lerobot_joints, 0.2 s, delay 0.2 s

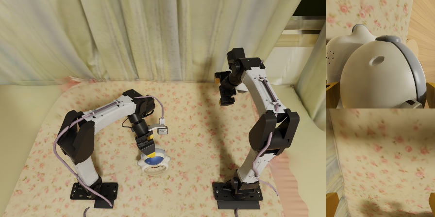R joints 5 102 101 -71 -7 89, 394 -251 203, 30 16 -94, -94 -11 -32, 93. L joints -39 101 79 -85 44 42, 134 56 141, -59 -41 -69, -72 -12 69, 85. Camera -169 -1 877, 57 1 -82, 1 -100 -1
{"right_j1.pos": 5.1, "right_j2.pos": 101.9, "right_j3.pos": 101.1, "right_j4.pos": -70.7, "right_j5.pos": -7.3, "right_j6.pos": 88.7, "right_grip.pos": 99, "left_j1.pos": -38.9, "left_j2.pos": 101.3, "left_j3.pos": 78.9, "left_j4.pos": -85.0, "left_j5.pos": 44.0, "left_j6.pos": 41.8, "left_grip.pos": 91}

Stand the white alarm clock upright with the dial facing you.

{"right_j1.pos": 5.1, "right_j2.pos": 101.9, "right_j3.pos": 101.1, "right_j4.pos": -70.7, "right_j5.pos": -7.3, "right_j6.pos": 88.7, "right_grip.pos": 100, "left_j1.pos": -39.0, "left_j2.pos": 100.9, "left_j3.pos": 79.0, "left_j4.pos": -85.0, "left_j5.pos": 44.0, "left_j6.pos": 41.8, "left_grip.pos": 100}
